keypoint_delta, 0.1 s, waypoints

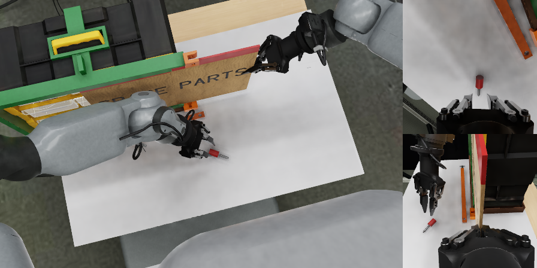R 103 1026 376, -69 70 -16, -23 -1 97, 4. L 24 1134 203, 45 89 -10, 30 -5 95, 29. Camera 1197, 0 98 21, 100 0 0

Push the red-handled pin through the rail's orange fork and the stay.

R497499501499500502501500493 L501506503498502504493503496
